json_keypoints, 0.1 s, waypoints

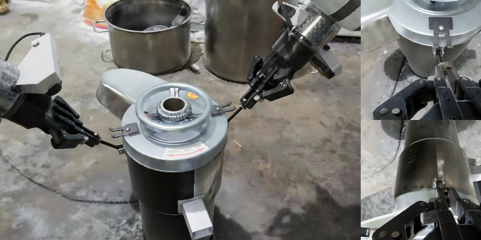R 462 -193 -44, -15 61 -78, -97 -24 0, 14. L 380 138 -47, 15 -61 -78, -97 -24 0, 14. Camera -130 -3 428, 75 -5 -66, -8 -100 -1
{"right": {"points": [480.5, -266.7, 49.3, 478.4, -189.2, -43.8, 445.8, -197.3, -43.8]}, "left": {"points": [362.0, 211.5, 46.3, 363.5, 134.2, -47.0, 396.3, 142.2, -47.0]}}

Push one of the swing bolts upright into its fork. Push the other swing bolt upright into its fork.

{"right": {"points": [477.3, -257.1, 57.7, 470.2, -186.7, -39.8, 450.7, -191.6, -39.8]}, "left": {"points": [364.9, 201.9, 56.5, 371.6, 131.6, -41.0, 391.5, 136.5, -41.0]}}
